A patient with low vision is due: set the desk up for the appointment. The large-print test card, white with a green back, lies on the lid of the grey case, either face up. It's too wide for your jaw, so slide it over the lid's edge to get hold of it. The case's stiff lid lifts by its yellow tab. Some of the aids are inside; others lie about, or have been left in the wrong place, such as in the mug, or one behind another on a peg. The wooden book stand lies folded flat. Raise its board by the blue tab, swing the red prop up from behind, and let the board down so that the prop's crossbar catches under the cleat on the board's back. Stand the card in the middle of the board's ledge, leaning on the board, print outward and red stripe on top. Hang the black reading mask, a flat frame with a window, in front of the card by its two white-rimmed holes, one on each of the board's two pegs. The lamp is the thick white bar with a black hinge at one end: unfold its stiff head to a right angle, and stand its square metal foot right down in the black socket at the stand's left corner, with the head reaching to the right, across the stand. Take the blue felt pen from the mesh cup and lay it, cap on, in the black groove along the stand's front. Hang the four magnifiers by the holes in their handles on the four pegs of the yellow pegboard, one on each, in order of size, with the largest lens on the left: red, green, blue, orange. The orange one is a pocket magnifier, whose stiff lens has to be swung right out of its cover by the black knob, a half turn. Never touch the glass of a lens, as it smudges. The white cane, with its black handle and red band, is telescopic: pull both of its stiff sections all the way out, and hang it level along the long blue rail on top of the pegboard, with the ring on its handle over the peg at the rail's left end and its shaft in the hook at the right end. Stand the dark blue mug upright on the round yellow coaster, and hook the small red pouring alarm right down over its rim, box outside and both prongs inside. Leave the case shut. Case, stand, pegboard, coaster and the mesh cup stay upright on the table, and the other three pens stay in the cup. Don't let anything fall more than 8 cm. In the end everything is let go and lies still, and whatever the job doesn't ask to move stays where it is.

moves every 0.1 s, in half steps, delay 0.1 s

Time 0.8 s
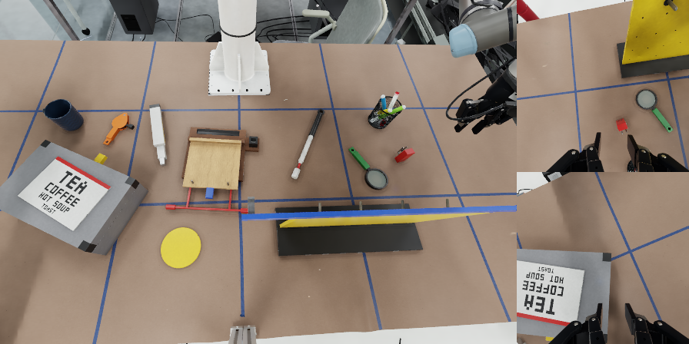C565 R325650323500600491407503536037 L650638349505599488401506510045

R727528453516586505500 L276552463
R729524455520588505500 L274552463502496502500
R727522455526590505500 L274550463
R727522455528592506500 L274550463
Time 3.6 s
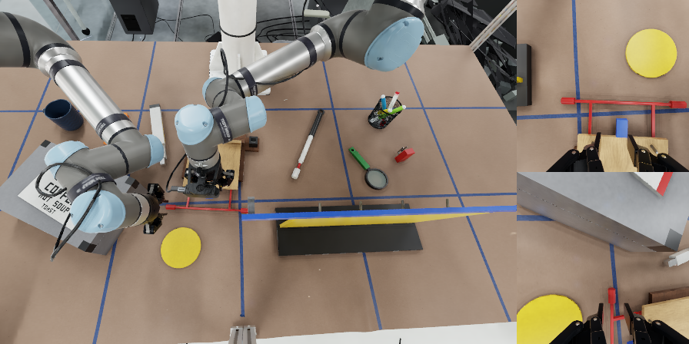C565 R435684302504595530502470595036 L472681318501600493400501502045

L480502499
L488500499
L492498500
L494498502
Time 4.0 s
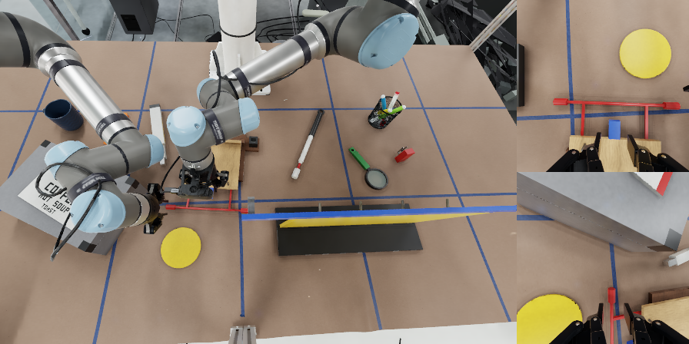C565 R436684302504595530502470595036 L468682317500600493400501502045

hold
hold
hold
hold
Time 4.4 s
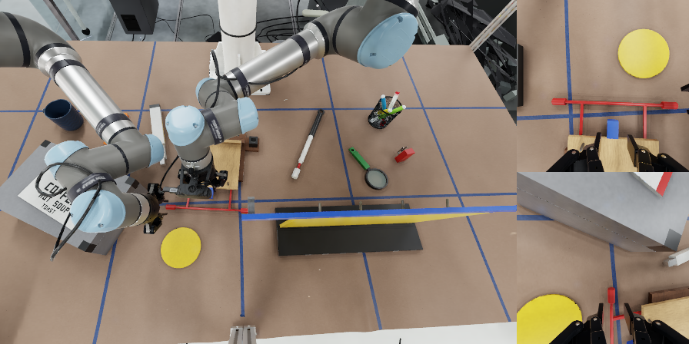C565 R435684302504595530502470595036 L468682318500600493400500503045

hold
R498518506 L500520498
R497536510 L500540496
R499560518498500500500 L502566494
R501580526 L500584492
R503582526 L500584494
R503578524 L500580494
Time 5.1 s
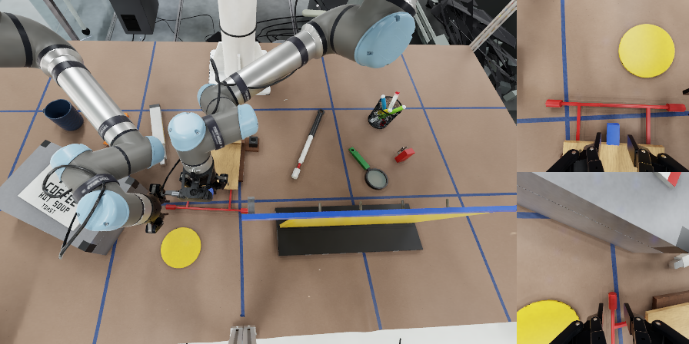C565 R435691304504596529502471596036 L468689317500600493400500503045

R503556518 L500558496
R501538512 L500538498
R502522508 L500522498
R502512506 L500510500
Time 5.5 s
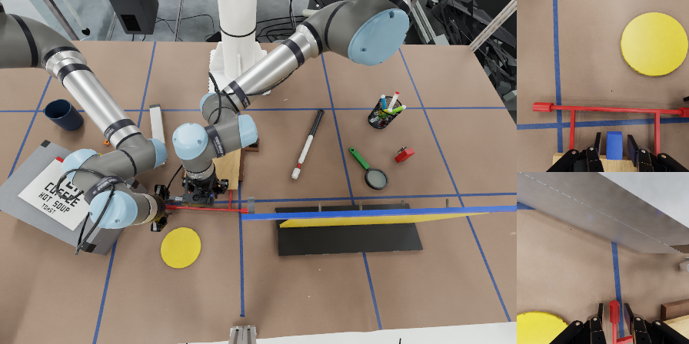C565 R435697306504596529502471596036 L468696317500600493400500503045

R502506504 L500506500
R502504504
hold
hold
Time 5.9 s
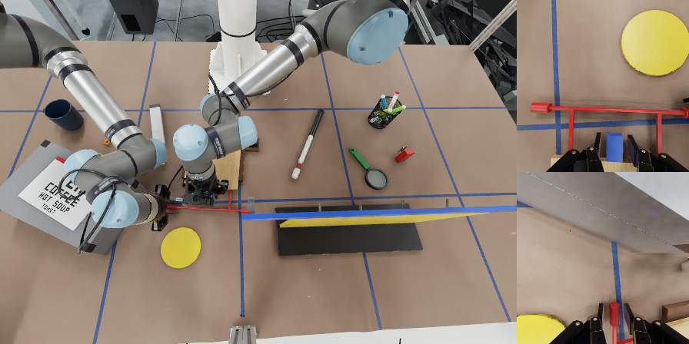C565 R435698306504596529502471596036 L468697317500600493400500503045

hold
hold
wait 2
R500498498500500502464 L500498500502500500460
R500498498500500502464 L500498500502500500460
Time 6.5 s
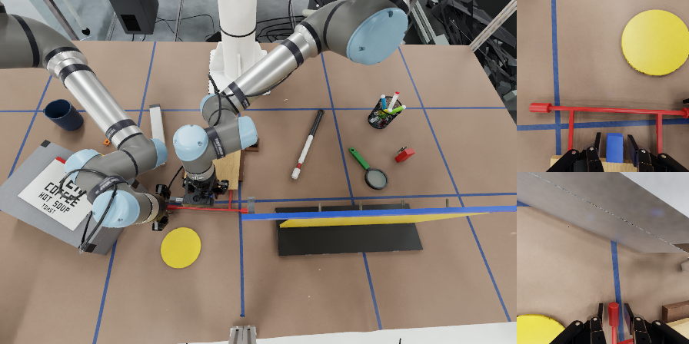C565 R435698307504596529502471596036 L468697317500600493400500503045

R500498498500500500464 L500498500502500500460
hold
R502496498500500500476 L504492498498500500468
R502496498500500500484 L502484498496500500475
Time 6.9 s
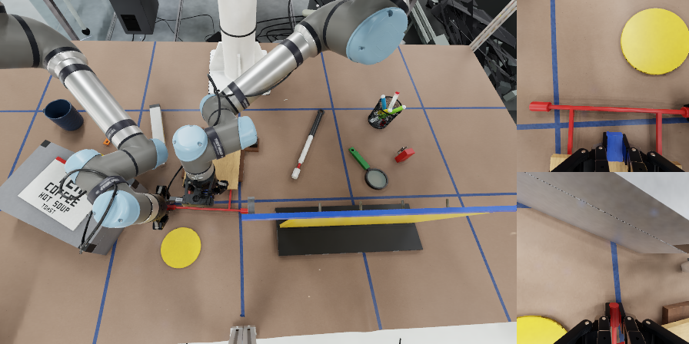C565 R435698307503596529503471596016 L467697317500600494400500503025

R502488498498500500484 L504466498494500502475
R502480498498500500484 L504452498490500501475
R502460502 L504428504486498501490
R500444504 L504408508482498501490
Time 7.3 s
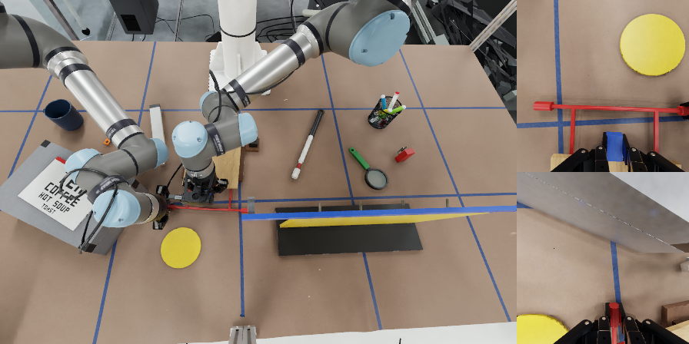C565 R435697306503596529502471596016 L468693317500600491400500503025

R499422514498500500490 L503390518478498501490
R499406524496500500490 L503378526476500501490
R498394542 L502372538474500501490
R499388556494500500490 L503370548472500500490
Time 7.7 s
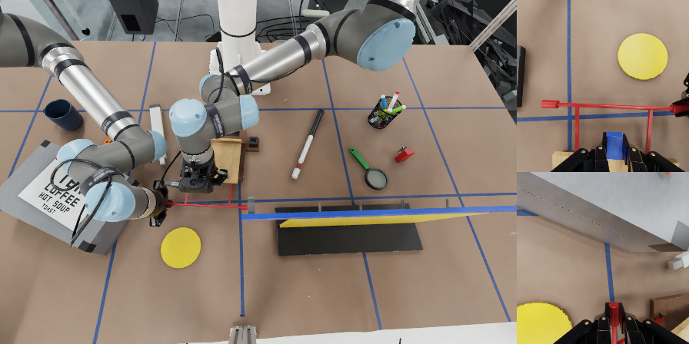C565 R436689307503596528502472596017 L468681319500599484400500502025

R498388576 L503374560472500500490
R499392592494500500490 L502378568472500502490
R500404608 L504386576472500502490
R499416622494502500490 L504394580474500503490
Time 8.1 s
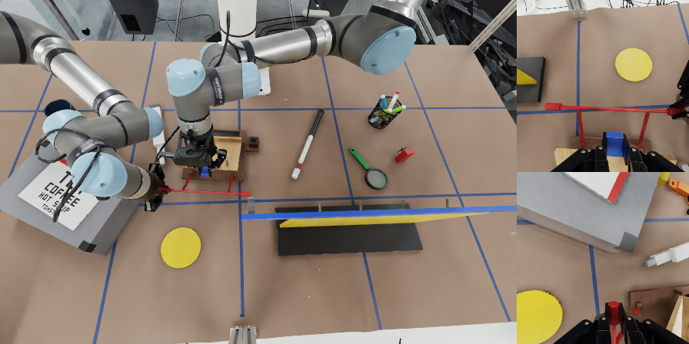C565 R436675315503597525502475597016 L468666325500596473400501502025

R501436634 L503408582476500501490
R500454640494500500490 L503420582478500501490
R500474640 L502434576480500501490
R500492636 L502444570482500501490
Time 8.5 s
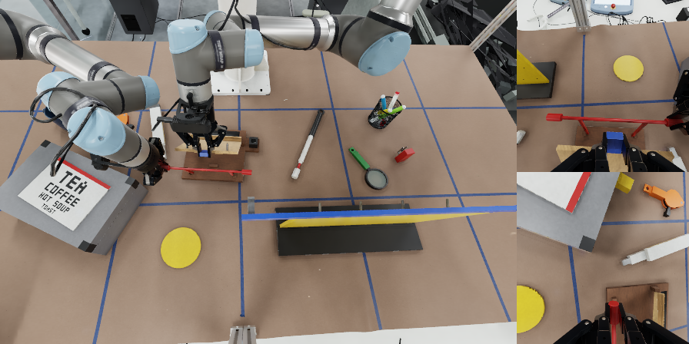C565 R436666330504597523502477597016 L468655335500593464400500502025

R499508626496500500490 L501456560484500501490
R500520614 L501466550488500501490
R499524594 L500476536490500501490
R498526576496502502490 L501484522494500502490
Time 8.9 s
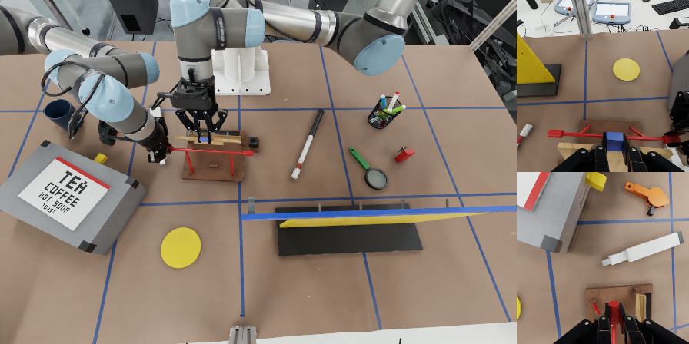C565 R437666346504598521502479598016 L468650343500591458400501502025

R497522554 L500492506
R498516536 L500500492500500502490
R497508516 L499506482502500500490
R496502502 L500512472504500500490
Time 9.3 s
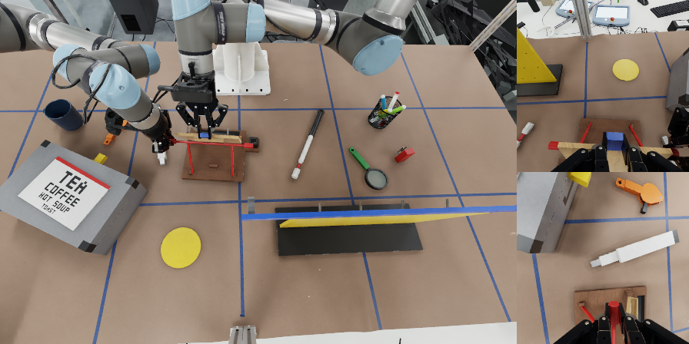C565 R437669352504598520502480598016 L468649344499590457400500502025

R496496492 L500516468506500500490
R497494486502500500490 L500516468506500500490
R497492482 L500516472
R495492478 L499514474504500500490
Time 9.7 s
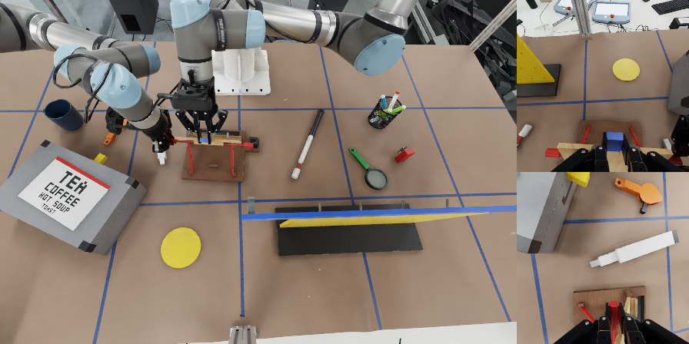C565 R437669352503598520502480598016 L468651341499591459400500502025

R497494482 L499510482
R497496488 L501506488
R496498492 L500504492
R498498496 L500502494
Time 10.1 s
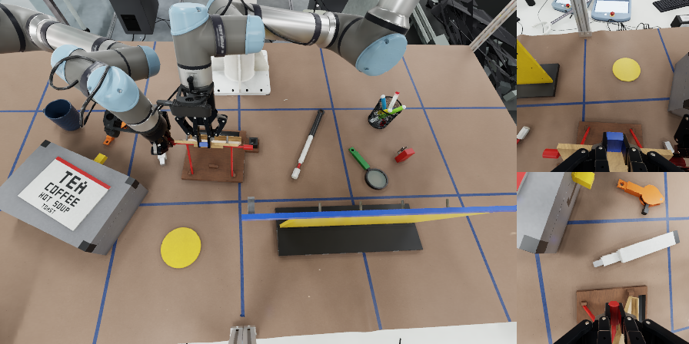C565 R437668350503598520502480598016 L468652339499592461400500503025

L500502496
hold
hold
hold
R498500500500500500540 L502500498500500500520
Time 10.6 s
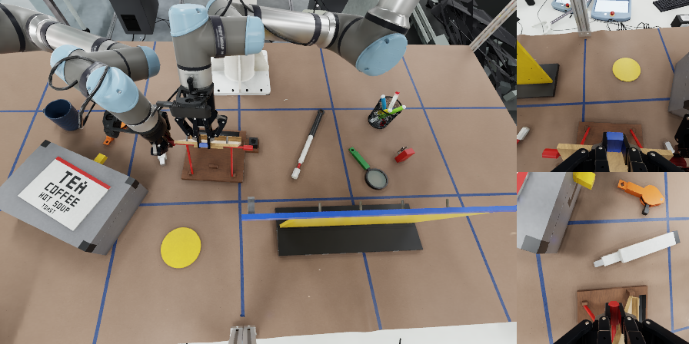C565 R437668349503598520502480598016 L468652339499592461400500503025

R498500500500500500540 L502500498500500500520
R496472494500498500540 L505474510500500500520
R493444486500496500540 L507450522500502500520
R468438468498472496540 L550448537502524496515
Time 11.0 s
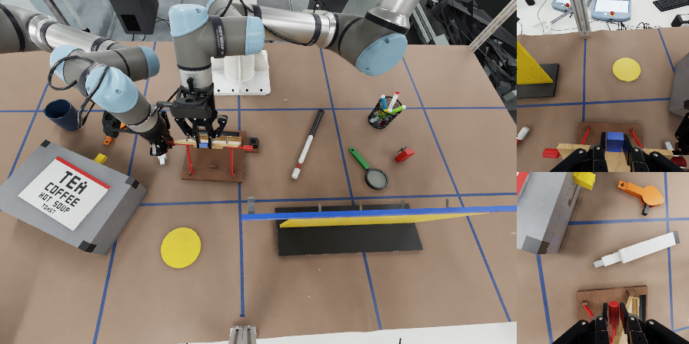C565 R436667349503598520502480598031 L468652339499592461400500503038

R445438453496446492540 L592454547504546492500
R421460442497420490534 L639482552507568486500
R406478433495402488531 L673504552507584482500
R394494430495392488526 L694522547507594480500
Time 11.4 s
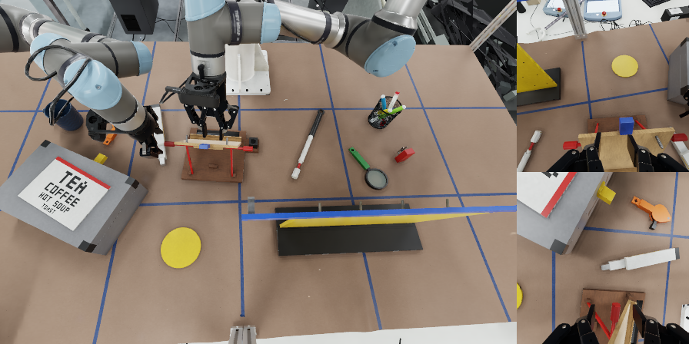C565 R430659343502598520478481596074 L480647344495593464403504522045

R388506428495388486514 L702534543507600478500
R384510427495386486500 L706542534505604478500
R382512427495384486500 L709550528505604476500
R382514427495384486500 L707556518503604476500
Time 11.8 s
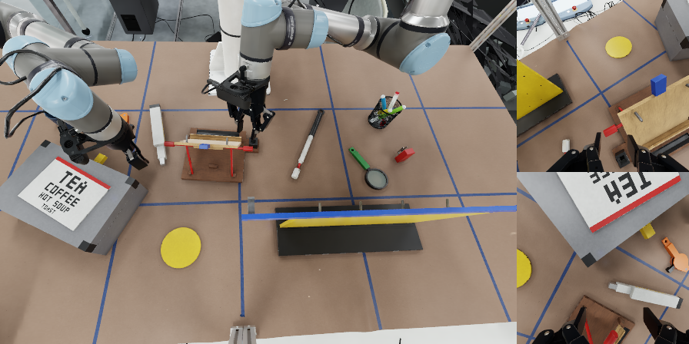C565 R418660336499598518441485579087 L501651349490595469418510556045

R382514427495384486500 L708562510501604476500
R382514425493384486500 L706568501499604474500
R384514425493384486500 L707572495499604474500
R384514425493382486500 L707574495500604472500
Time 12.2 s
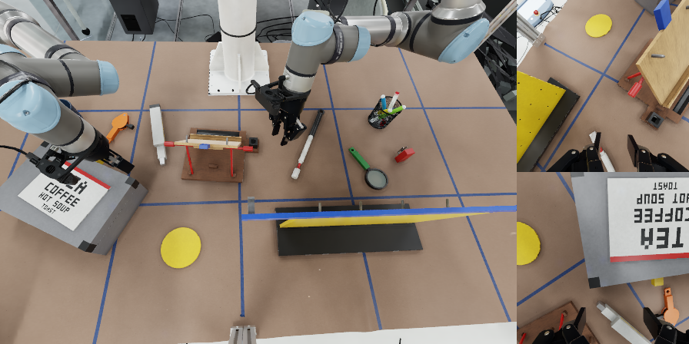C565 R404661327498599515410492543087 L525658350488596475450516585045

R384514425493382486500 L706574497500606470500
R382514427495382486500 L706574503502606468500
R382514427495384486500 L708576508502606466500
R384514427495384486500 L707576516502606464500
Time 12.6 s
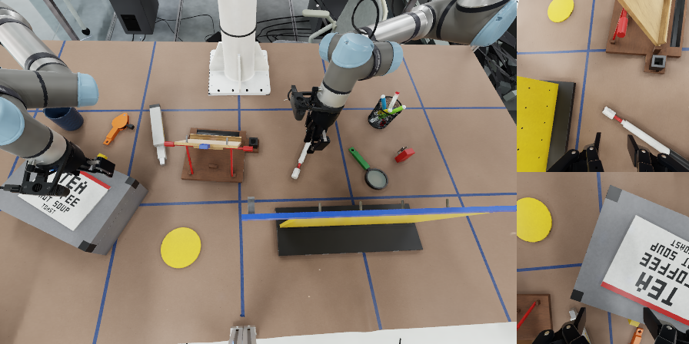C565 R389663317498599511401499489087 L553668349491598480500520598045

R384514427495384486500 L709574520502606462500
R384512427493384486500 L709574524502606460500
R384512427493382486500 L709574528504606458500
R388520430493386486500 L701570529504604458500
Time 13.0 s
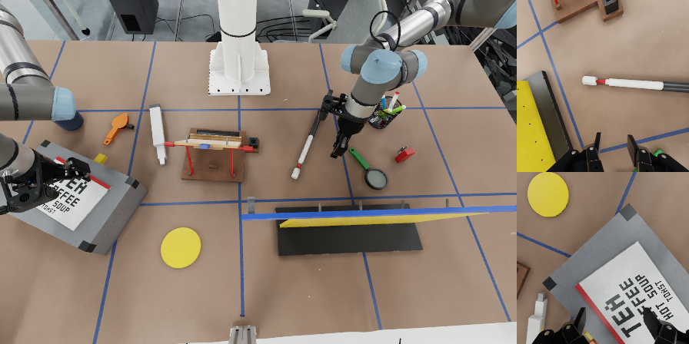C565 R375664308500600508418504444087 L578677351499599484545515588045

R390530432495390486500 L695566529504600460500
R417548449497416490500 L665556523504584466500
R442564465496442494500 L637546520502570472500
R467554480498466496500 L593532513501548480500
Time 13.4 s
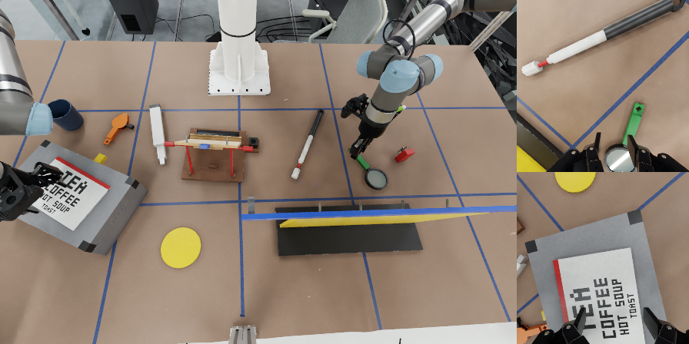C565 R363668300502600506448506415087 L599685354508598484577504564045

R483540489498484498500 L560520509501530488500
R492526498500492500500 L534510506500516494500
R498516500 L518506503500508496500
R500510502 L510502503
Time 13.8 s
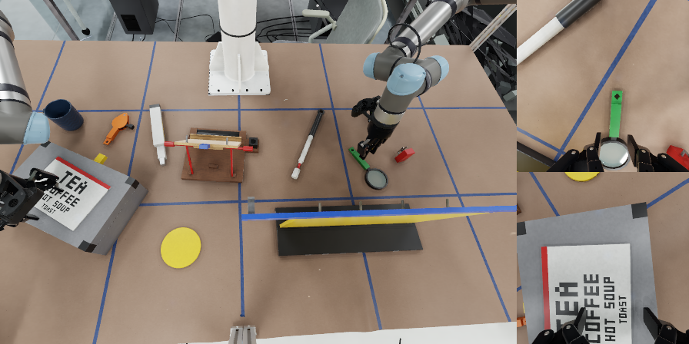C565 R361672299503600505454506412087 L606687355510598483584500554045

R502506502 L506502502
R502504502
hold
hold
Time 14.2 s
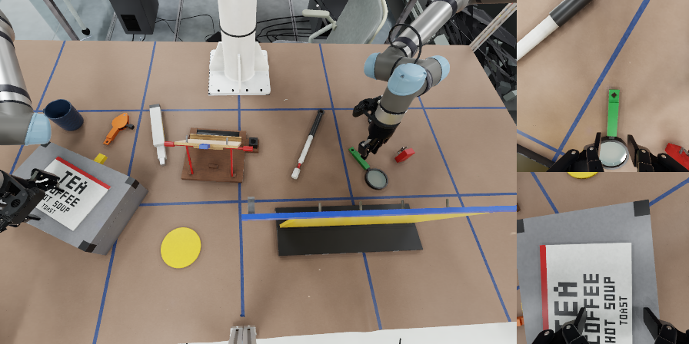C565 R361673299502600506454506411087 L607687355511598483585500553045

hold
hold
L496498500
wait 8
R500506502
R500510504
R500514506
R500516506
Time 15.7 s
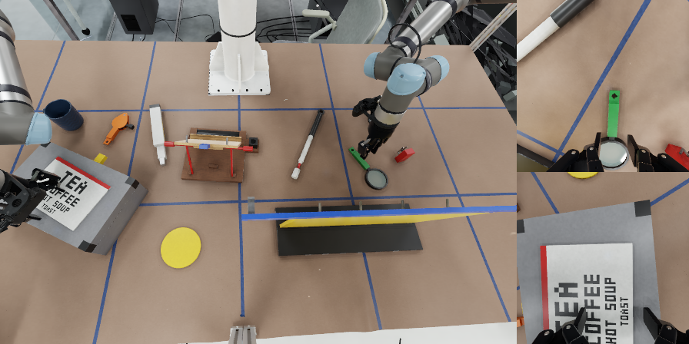C565 R361673299502600505454506411087 L607687356511598483585500553045

R502514508
R503512510
R507508514
R509506519
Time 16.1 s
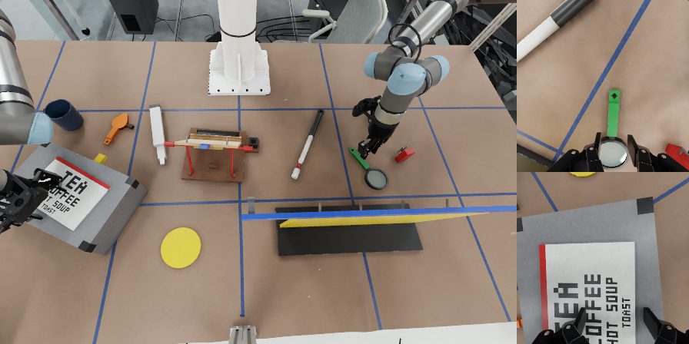C565 R361675300502600506454506411087 L607687356511598483585500553045

R518504531
R524504543
R531504558
R536502570
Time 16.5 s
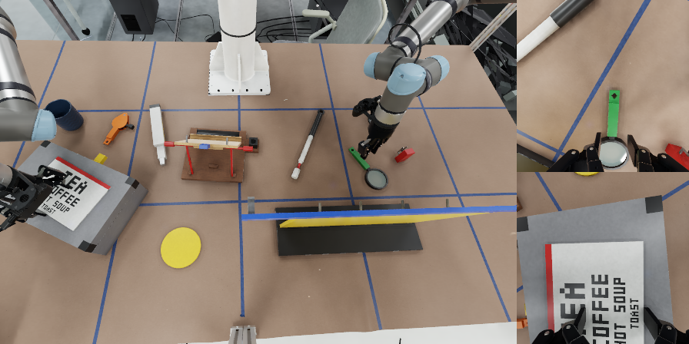C565 R363675303503600506454506411087 L607687356511598483585500553045

R540502578
R543502583
R542502578
R538502574
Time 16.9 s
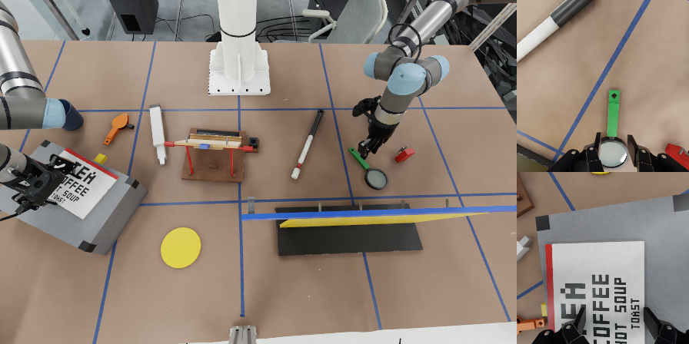C565 R367675312503600506454506411087 L607687356511598483585500553045

R531502560
R523502547
R516502531
R511502521
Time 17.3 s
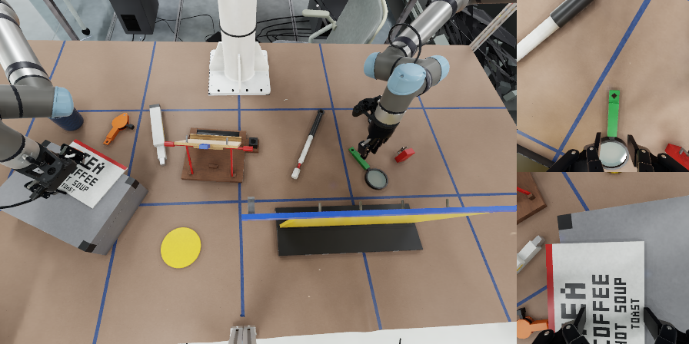C565 R371675320503600506454506411087 L607687356511598483585500553045

R507502512
R504502506
R502502504
hold
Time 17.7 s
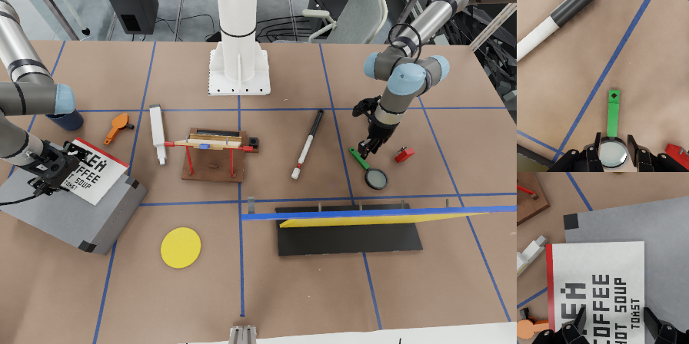C565 R372675321502600506454506411087 L607687356511598483585500553045

hold
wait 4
R500472498498500500460 L500500500500500500494
R500446498498500500460 L500500500500500500495
R519426525477506513460 L500500500500500500494
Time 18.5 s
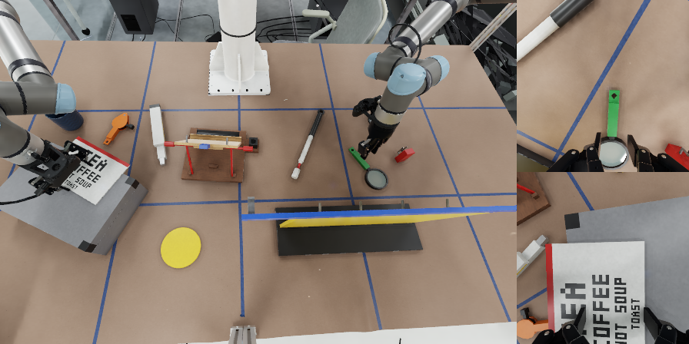C565 R372675321502600506454506411087 L607687356511598483585500553045

R537414552459512526490
R558426579440516539461
R573440600427518548476
R576460604419516550489
